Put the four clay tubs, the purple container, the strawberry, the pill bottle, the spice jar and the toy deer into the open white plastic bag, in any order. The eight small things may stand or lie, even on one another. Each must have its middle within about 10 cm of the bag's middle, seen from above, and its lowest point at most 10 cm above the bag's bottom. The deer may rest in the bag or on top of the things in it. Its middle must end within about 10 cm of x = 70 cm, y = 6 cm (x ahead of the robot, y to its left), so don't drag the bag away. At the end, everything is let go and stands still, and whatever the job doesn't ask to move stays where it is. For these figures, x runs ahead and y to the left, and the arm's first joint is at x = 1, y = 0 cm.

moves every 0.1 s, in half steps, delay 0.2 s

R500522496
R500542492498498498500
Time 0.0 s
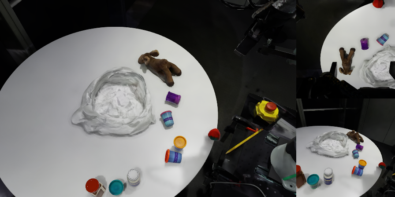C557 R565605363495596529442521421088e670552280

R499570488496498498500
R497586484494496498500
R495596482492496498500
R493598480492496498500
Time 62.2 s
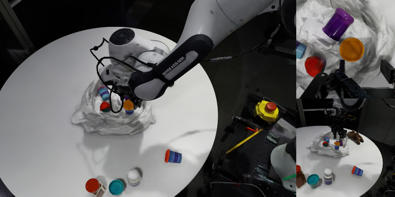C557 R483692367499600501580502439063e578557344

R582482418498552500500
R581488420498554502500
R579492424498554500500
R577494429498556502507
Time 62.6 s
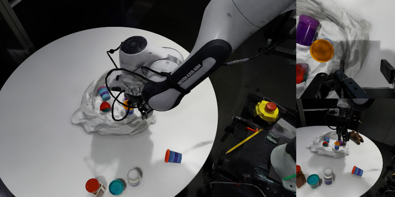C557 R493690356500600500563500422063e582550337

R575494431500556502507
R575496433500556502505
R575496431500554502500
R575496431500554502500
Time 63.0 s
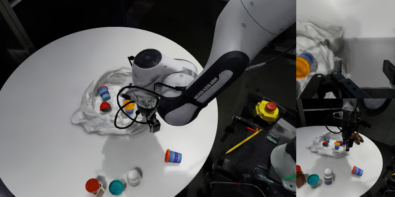C557 R502692346500600500539500408071e586546332

R575498431500554500500
R575498431500554500500
R571498433500550502500
R556496451500536502500
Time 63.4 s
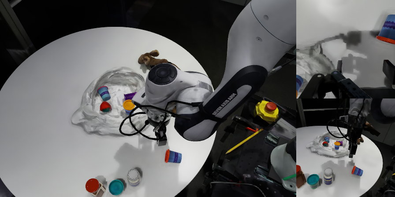C557 R511694335501600500513500401071e589543327

R550496460500530502500
R543494468500526502500
R539496470500524502500
R535496472500520500500
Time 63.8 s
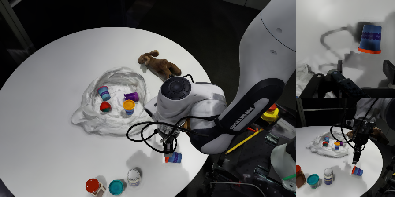C557 R518696327500600500495500400071e591541323

R527494481500514500500
R523494487500510500500
R520496491500508502500
R520498491500506502500
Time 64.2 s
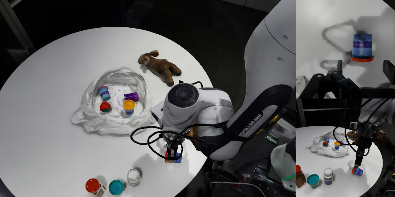C557 R522697323500600500486500401071e592540321

R520500489
R519502487500504500500
R518500489
R514498493
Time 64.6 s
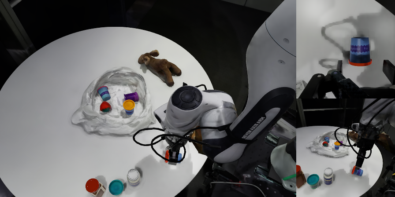C557 R524698322500600500483500401071e592540321

R510496498
R508496500
R508496502
R506496502
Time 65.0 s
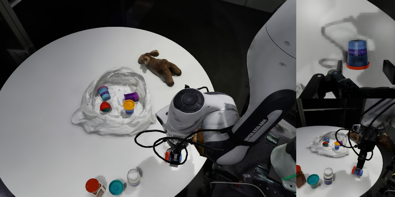C557 R525698320500600500482500402071e592540320

R506494502
R504494500
R502494500
hold
hold
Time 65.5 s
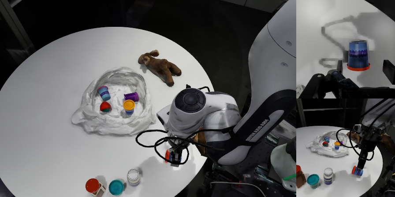C557 R526698321500600500482500402071e592540320

hold
hold
hold
R494520500500496500500
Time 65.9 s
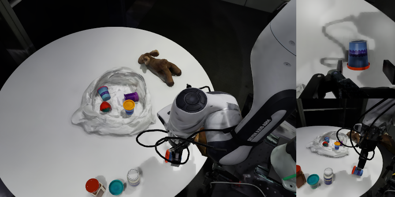C557 R526698321500600500482500402071e593540320

R488536503500492500500
R486558501500492500500
R486576499498494500500
R486582499
R488582497
R490570498
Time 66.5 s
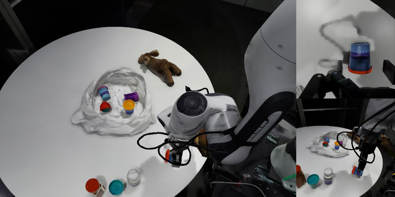C557 R526702321499600501485501401071e589542321

R490558498
R492542498
R492530498
R490522500500500500491
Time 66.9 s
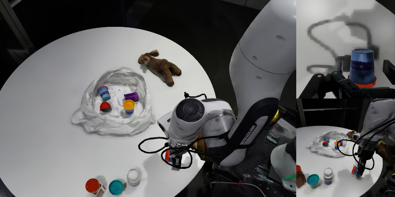C557 R527710321500600500486500401071e581546322

R490518500500500500491
R488516501500500500488
R490516500500498500495
R490516500500498500460
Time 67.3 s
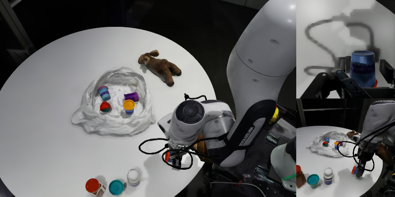C557 R527711321500600500485500401060e580548322

R490516500500500500460
R492512500500500500460
R496506500500500500460
R498492500500500500460
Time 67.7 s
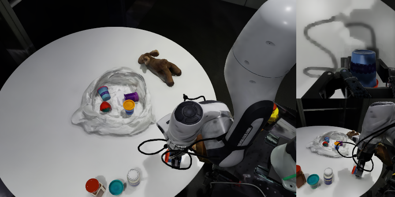C557 R526712321499600500486500401046e579548322

R500482500500500498460
R500456500500500498460
R502430500
R506414502
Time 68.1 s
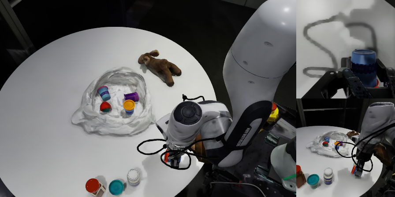C557 R525712321499600500486500401043e579548322

R510404508
R518422507
R526444507
R530464505
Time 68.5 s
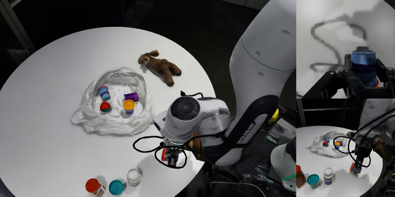C557 R522705320498600500485499401043e584545323

R530476503
R528480503
R520480503
R512482503
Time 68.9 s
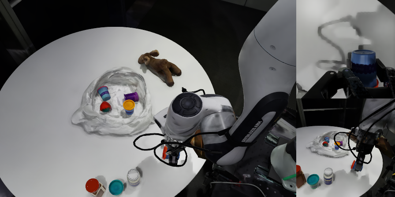C557 R524702320499600500485500401043e588542322

R506486504
R502494502
hold
R496504498
